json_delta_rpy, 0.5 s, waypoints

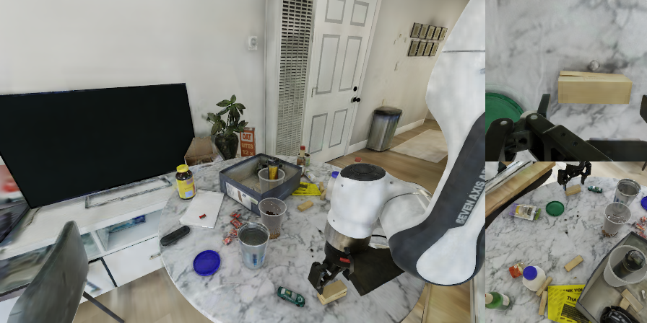R 322 239 42, -1 -1 -100, 38 92 -1, 88. Camera 246 619 567, 66 -61 -44, -69 -72 -3

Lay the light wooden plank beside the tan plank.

{"arm": {"position": {"x": -5.2, "y": 3.0, "z": -13.8}, "rotation": {"roll": 0.1, "pitch": -0.2, "yaw": -0.1}}}
